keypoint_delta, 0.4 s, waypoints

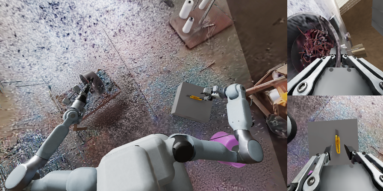R 467 1108 225, -33 94 10, 29 0 96, 42. L -364 941 313, 27 28 92, 54 -83 10, 10. Camera 1418, 0 98 20, 100 0 0

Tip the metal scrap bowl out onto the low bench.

R500500500499500496501500504 L454535456498451504515439512
